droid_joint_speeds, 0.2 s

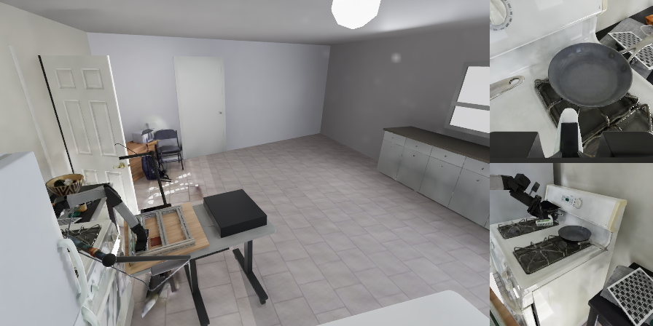R joints 20 110 107 -45 38 39, 482 86 161, 70 -40 -59, -54 -84 -6, 14. Camera -344 1457 1047, -23 -90 -38, -97 25 0

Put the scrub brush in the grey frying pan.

[-0.51, -0.14, -0.28, 0.63, -0.92, -1.01, 1.00]
